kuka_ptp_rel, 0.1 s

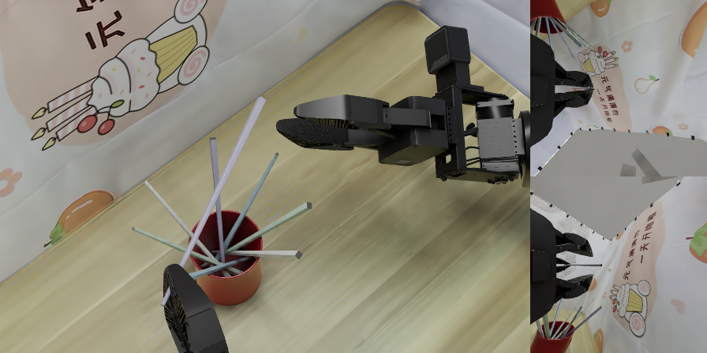R joints 17 -19 -4 -108 -91 37 37, 413 -113 291, 64 68 34, 41 7 -91, 44. L joints 31 18 -14 -121 81 -4 -30, 384 91 297, 84 -41 36, -44 -10 89, 4. Camera 166 218 949, 30 -35 -89, -76 -65 0

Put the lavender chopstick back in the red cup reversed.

R: PTP_REL {A1 -0.03, A2 -0.08, A3 0.27, A4 0.16, A5 -0.08, A6 -0.21, A7 0.14}
R: GRIP(44.1)
L: PTP_REL {A1 0.11, A2 0.06, A3 0.00, A4 -0.11, A5 0.08, A6 -0.06, A7 0.09}
L: GRIP(0.0)
